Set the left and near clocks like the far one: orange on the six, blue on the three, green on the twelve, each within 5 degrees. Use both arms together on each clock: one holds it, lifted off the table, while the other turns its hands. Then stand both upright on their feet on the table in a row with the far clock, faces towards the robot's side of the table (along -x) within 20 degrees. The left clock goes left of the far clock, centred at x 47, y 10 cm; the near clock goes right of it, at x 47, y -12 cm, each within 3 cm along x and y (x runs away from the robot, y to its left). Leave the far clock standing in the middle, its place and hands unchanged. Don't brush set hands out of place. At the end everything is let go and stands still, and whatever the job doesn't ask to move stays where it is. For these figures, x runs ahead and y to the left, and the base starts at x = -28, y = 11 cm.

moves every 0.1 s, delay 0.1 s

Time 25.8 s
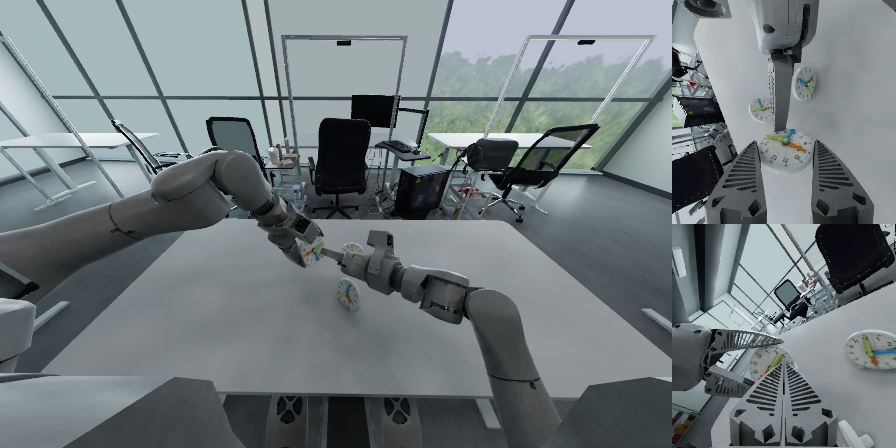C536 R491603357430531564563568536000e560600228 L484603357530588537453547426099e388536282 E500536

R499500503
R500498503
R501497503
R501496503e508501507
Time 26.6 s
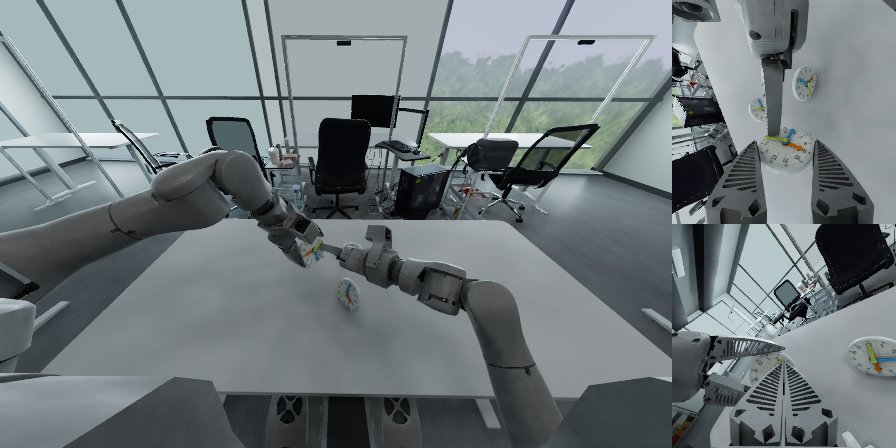C536 R491600359430531564564568536000e563600233 L484603357530588537453547426099e388536282 E500536

R496488501e504501508
R496489501e507501507
R497492500
R497492499
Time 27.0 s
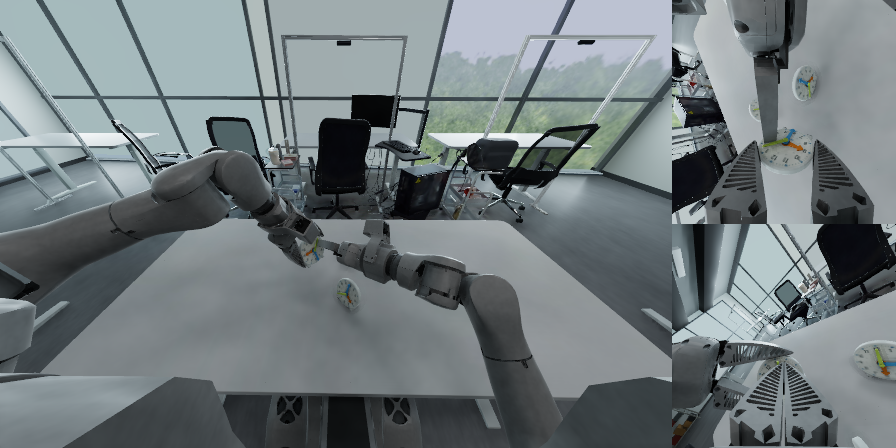C536 R489596359430531565564568536000e563601235 L484603357530588537453547426099e388536282 E500536

R496494498
R496495497e507500502
R497496498e509500502
R500498500
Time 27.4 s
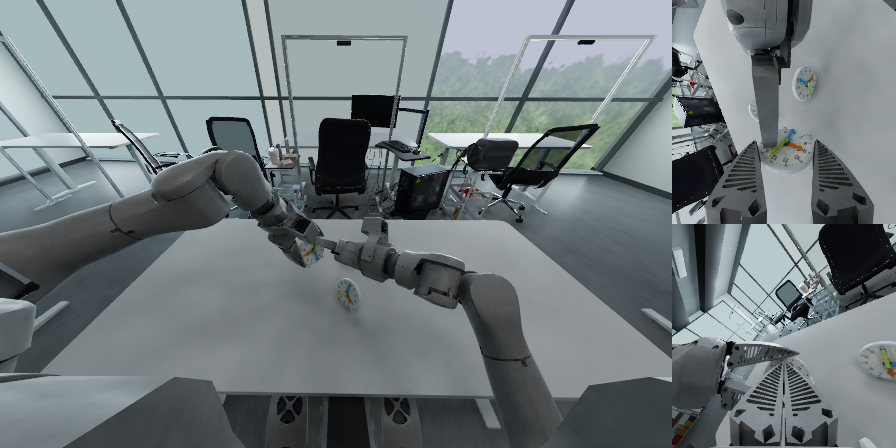C536 R488594359430531564564568536000e564601235 L484603357530588537453547426099e388536282 E500536

hold
hold
hold
hold
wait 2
